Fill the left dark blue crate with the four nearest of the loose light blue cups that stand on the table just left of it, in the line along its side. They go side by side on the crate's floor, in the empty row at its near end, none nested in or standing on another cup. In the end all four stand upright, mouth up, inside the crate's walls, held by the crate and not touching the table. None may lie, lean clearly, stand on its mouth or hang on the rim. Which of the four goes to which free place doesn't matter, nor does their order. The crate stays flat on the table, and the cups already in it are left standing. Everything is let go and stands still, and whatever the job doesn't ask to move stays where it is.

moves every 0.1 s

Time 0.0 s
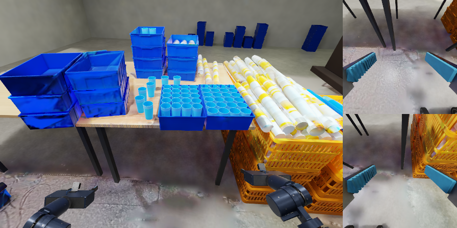C535 R604679380498566575600502500092e612639254 L399691363499566575600501501091e395643236 E500536

L496493497498499500494
L493488492496498498494
L485475486492496498482
L479465481489495498483
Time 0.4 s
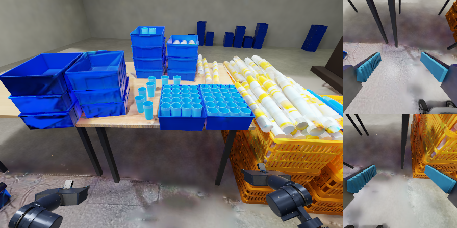C535 R604679380498566575600502501092e611639254 L393682358497573568600500505073e391642239 E500536

L476459479488495497478
L474457478487494497481
L474456478487494497476
L474455479487494497480
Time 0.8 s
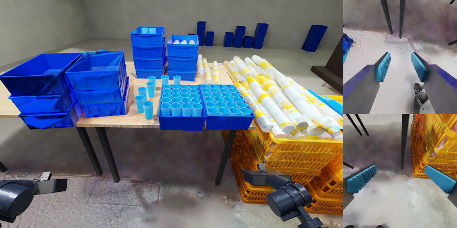C535 R604679380498566575600502501092e611639254 L381663348494585552599499514037e383638253 E500536

L474454479487494498486
L474453479487494498489
L474453480487494497500
L474453480487494497500
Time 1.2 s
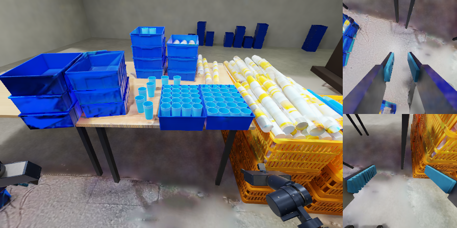C535 R604679380498566575600502501092e611639254 L369642339493594533597499523025e373625273 E500536

L475453479487494497500
L474453479488494497500
L474455480488495498500
L475458480488496499500e444435497
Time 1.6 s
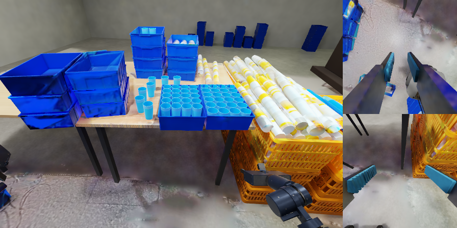C535 R603679380498566575600502501092e611639254 L358622330494599514595501532025e351602280 E500536

L483470486492497499500
L489481491495498499500
L496492496497498499500e490484497
Le495494497
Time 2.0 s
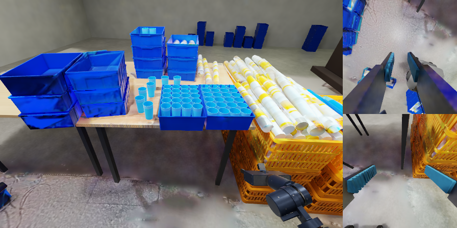C535 R603679380498566575600502501092e611639254 L353615326494600508594503535025e342589279 E500536

hold
L502501500
L502501500
L502501500
hold
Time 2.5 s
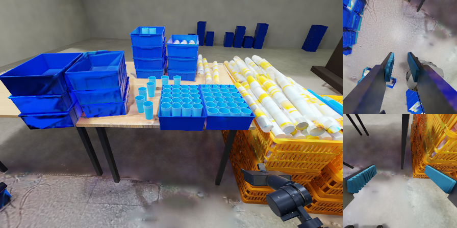C535 R604679380498566575600502500092e612639254 L353615326494600507594503535025e342589280 E500536

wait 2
B505500494
B510499489
B514499484
B518498481
B519498479
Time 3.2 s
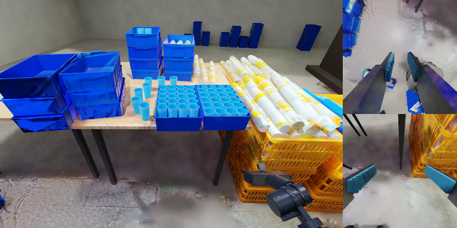C536 R605683381498566575600502501092e613644255 L355619325494600507593503536025e344594278 E500536

B520498479
B520497479
B520497478
B519497478
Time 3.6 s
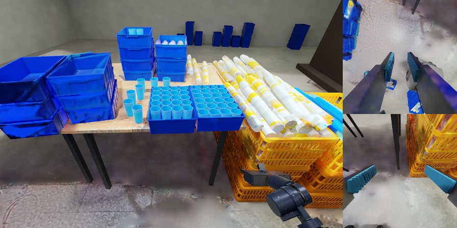C535 R604679376499566575600502499092e610639250 L353614325495600507594503534025e342589278 E500536

B519497478
B519497479
B519497479
B520497479
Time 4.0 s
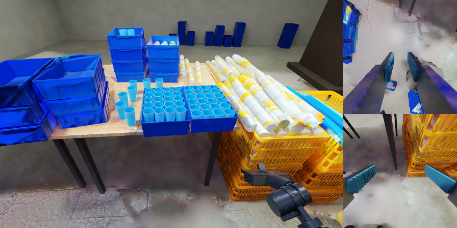C536 R603678376499566575600502500092e610639250 L352614323494600507594503535025e341589276 E500536

B520497478
B520497478
B520497478
B520497479
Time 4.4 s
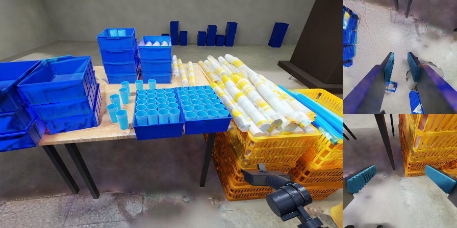C536 R606680373500566575600502499092e611640247 L354616324495600508594503534025e343591277 E500536

B519497479
B519497479
B519497478
B520497478
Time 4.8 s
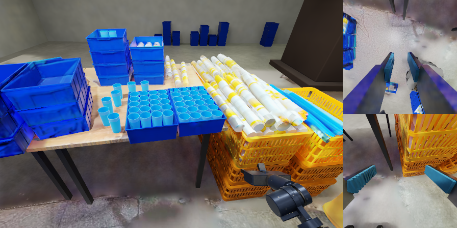C536 R606679374499566575600502500092e613639247 L355615321494600507594503535025e344589274 E500536

B520497478
B520497478
B520497479
B520497479
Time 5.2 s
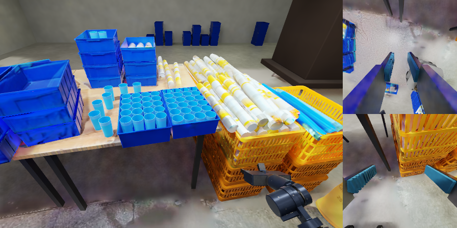C536 R605679380499566575600502500092e613639253 L355615326494600507594503535025e344590279 E500536

B520497479
B520497478
B520498478
B519498478
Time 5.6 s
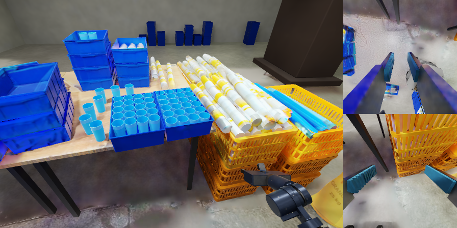C536 R606679374499566575600502500092e613640247 L356615322495600507594503534025e344590275 E500536

B519498478
B519497479
B520497479
B520497479
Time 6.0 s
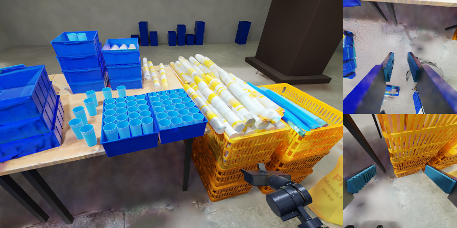C535 R602678375500566575600502498092e607638249 L351614327495600508594503533025e339588280 E500536

B520497479
B520497478
B520497478
B520498478
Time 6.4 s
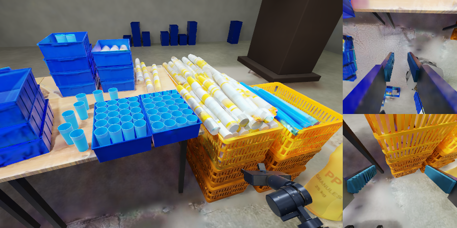C535 R600683377500566575600502499092e606643251 L349619327495600507594503534025e337594280 E500536

B520498478
B520498479
B520497479
B520497479
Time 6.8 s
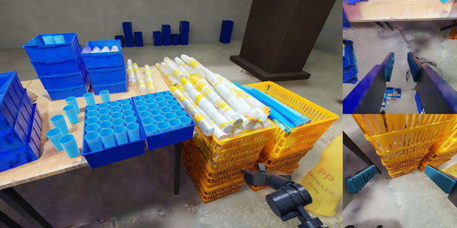C535 R603680380498566575600502501092e612641253 L354616324494600507593503536025e343591276 E500536

B520497479
B520497478
B520498478
B520498478
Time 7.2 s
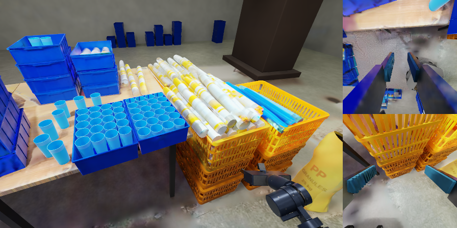C535 R601674377499566575600502499092e607634250 L350610325495600507594503534025e339584278 E500536

B520498478
B520498478
B520497479
B519497479
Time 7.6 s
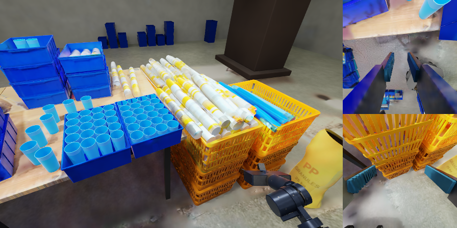C535 R603680375499566575600502500092e610640249 L352616323494600507594503535025e341590276 E500536

B519497479
B520498479
B520498478
B520498478
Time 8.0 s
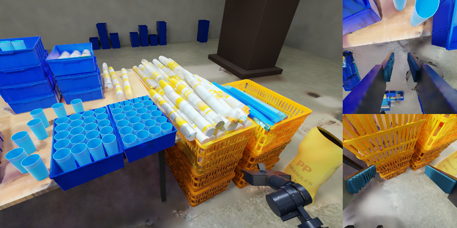C536 R604679379499566575600502499092e610639253 L353615328495600507594503534025e342589281 E500536

B520498478
B520498478
B520498478
B520498479
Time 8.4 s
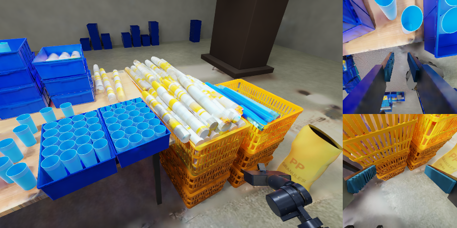C536 R606679374499566575600502500092e613639247 L356615321494600507594503535025e345589274 E500536

B520497479
B520497479
B520497479
B520498478
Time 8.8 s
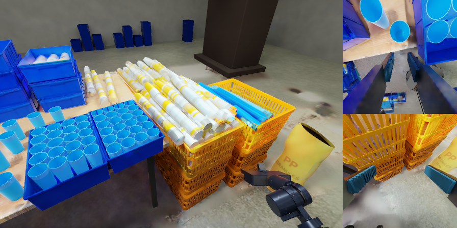C536 R602678376499566575600502500092e610638250 L352614323494600507594503535025e341588276 E500536

B520498478
B515499484
B510499490
B506499494
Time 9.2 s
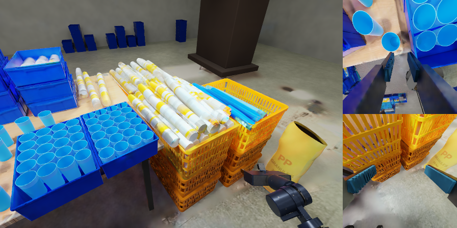C536 R602678377499566575600502500092e610638251 L352614324494600507594503535025e341588277 E500536

hold
hold
hold
hold
E740527
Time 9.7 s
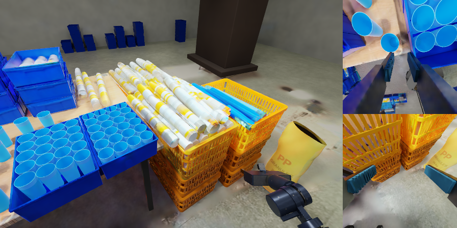C536 R605678378499566575600502500092e612638252 L354614326494600507594503535025e343588279 E506536

E740527
E693510
E623501
E551500
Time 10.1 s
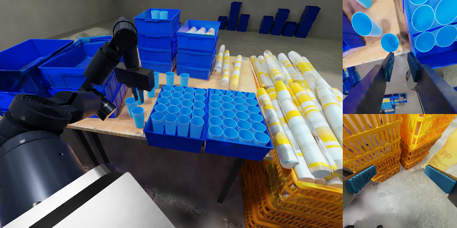C541 R678678259553566553570502429092e593639165 L465614401501600509590503457025e424589376 E546541

E510500
hold
hold
L501502502500497500500
L501505503501493500500
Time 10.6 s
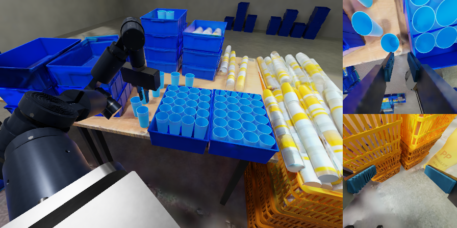C541 R676677253554566551567502426092e587637162 L468613403502600509591503458025e426587379 E548541

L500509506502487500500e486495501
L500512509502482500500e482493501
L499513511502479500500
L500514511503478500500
